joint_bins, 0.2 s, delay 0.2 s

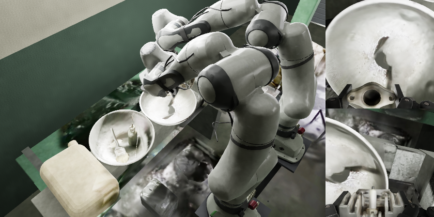R joints 15 27 -6 -96 0 111 -5, 602 -132 173, -19 -8 -98, 24 -97 3, 75. L joints -14 8 -4 -127 -25 136 -107, 513 9 176, -2 -30 -95, 96 27 -11, 66. Camera -53 671 1070, 44 -48 -76, -74 -67 0

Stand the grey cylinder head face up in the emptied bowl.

135 138 131 132 127 135 137 101 132 134 132 123 136 135 132 75
